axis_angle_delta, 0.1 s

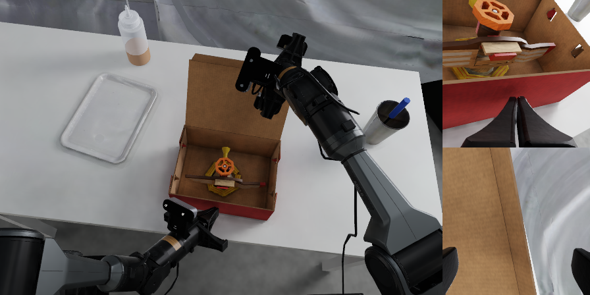R 446 -57 285, 69 18 -70, 72 -21 66, 97. L 182 22 80, 71 -51 -48, -36 -86 37, 0. Camera -2 14 851, 42 2 -91, 14 -99 5

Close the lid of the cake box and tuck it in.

right position: -0.3 2.2 -1.5; rotation: -0.88 0.32 0.34 9.0; gripper: 9.8
left position: 0.3 -0.6 0.2; rotation: -0.78 -0.36 -0.51 1.0
